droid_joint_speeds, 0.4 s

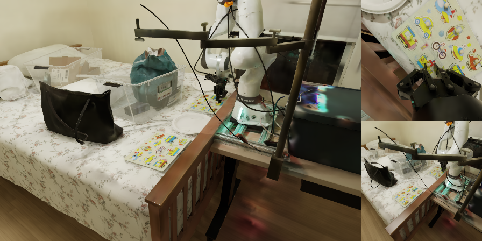R joints -33 19 -6 -157 48 170 41, 238 -240 39, 3 11 -99, 80 -60 -5, 29. Camera -228 1201 718, 41 -77 -49, -88 -47 0

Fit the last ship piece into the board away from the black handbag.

[0.18, -0.43, -0.36, -0.14, -0.79, -0.23, 0.60, 0.23]
